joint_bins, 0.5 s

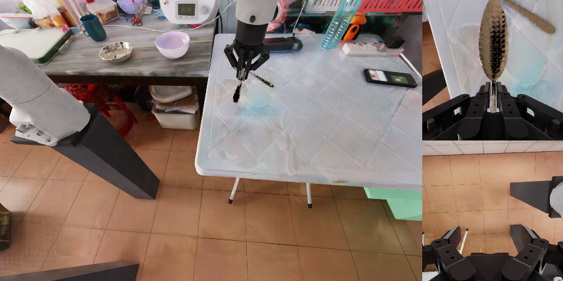R joints -1 -39 0 -154 1 112 46, 321 -252 299, -5 1 -100, -100 4 5, 85. L joints 20 24 -6 -115 5 137 -114, 575 395 107, -5 0 -100, 98 -19 -5, 9. Camera 521 -70 441, -7 54 -84, 100 7 -3

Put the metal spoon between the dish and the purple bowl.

128 128 128 128 128 128 128 255 143 108 138 102 121 134 152 0
